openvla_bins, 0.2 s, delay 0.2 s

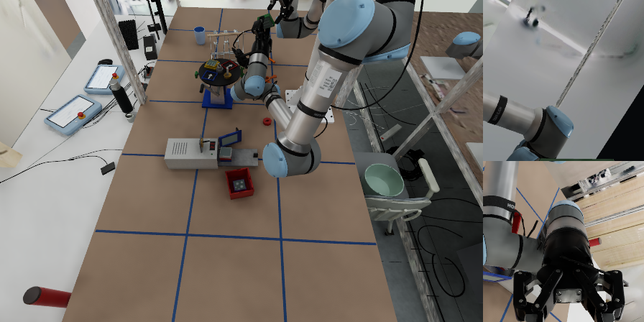R 132 -603 1021, -56 83 3, -51 -31 -80, 72. L 98 -576 1033, 15 -95 26, -49 -30 -81, 56. Camera 1048, 1 -55 -83

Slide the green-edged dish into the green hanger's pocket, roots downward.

127 130 128 128 128 128 210 128 128 128 128 128 128 48
